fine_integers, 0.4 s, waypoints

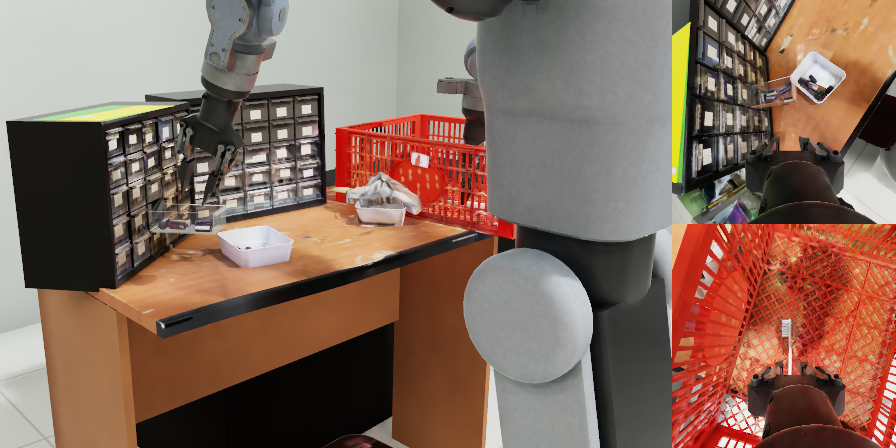R 525 -470 27, 11 4 -99, 37 -93 0, 26. L 527 181 146, 41 7 -91, -79 -46 -39, 34. Camera -415 769 412, 70 -65 -28, -68 -73 0
52495,-46961,2739,-30586,-5948,-1758,2609,52675,18072,14583,-24307,14436,-4750,3426

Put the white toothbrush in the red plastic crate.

52382,-46911,7158,-30813,-6012,-2198,2774,52676,18078,14600,-24300,14443,-4746,3436
